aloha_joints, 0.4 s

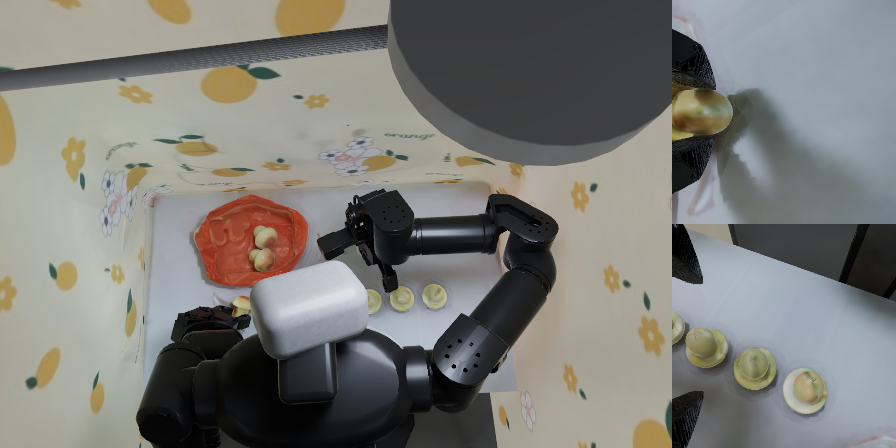R joints -74 -46 92 -133 2 65 97, 234 -154 180, -43 -8 -90, 82 37 -43, 92. L joints 36 7 -1 -142 134 -73 64, 198 222 22, 26 -29 -92, 42 89 -16, 41. Camera 6 -47 1377, 30 -1 -95, -7 -100 -1
[0.636, 0.116, -0.015, -2.483, 2.345, -1.270, 1.114, 0.44, -1.300, -0.802, 1.608, -2.326, 0.037, 1.131, 1.695, 1.00]

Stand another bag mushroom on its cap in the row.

[0.653, 0.184, -0.036, -2.558, 2.389, -1.369, 1.093, 0.27, -1.300, -0.802, 1.608, -2.326, 0.037, 1.131, 1.695, 1.00]
